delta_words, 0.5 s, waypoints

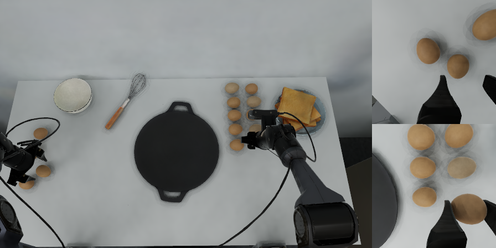R 229 913 294, -1 97 23, 100 1 -1, 47. L -494 914 207, 3 100 -3, 38 2 92, 59. Camera 985, -1 93 36, 100 1 0

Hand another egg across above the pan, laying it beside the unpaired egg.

R right 1 down 1 away 2 tipaway 0 close 5 L left 4 down 1 away 3 tipleft 1 open 1
